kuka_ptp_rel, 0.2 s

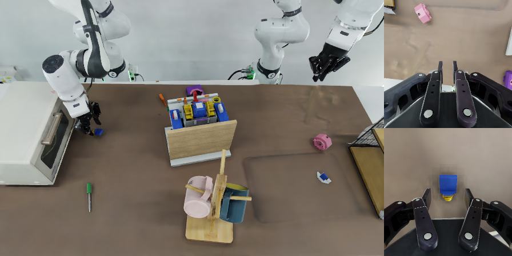R joints 18 -9 -22 -151 3 144 -77, 430 -423 39, 3 8 -100, 95 -31 0, 55. L joints -11 -28 5 -124 2 97 -8, 407 430 316, -1 0 -100, 12 -99 -1, 19. Camera 1031 -35 884, -58 3 -81, 1 100 2

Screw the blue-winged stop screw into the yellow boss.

R: PTP_REL {A1 0.07, A2 0.56, A3 0.05, A4 -0.14, A5 0.48, A6 0.65, A7 -0.34}
R: GRIP(56.3)
L: GRIP(18.3)
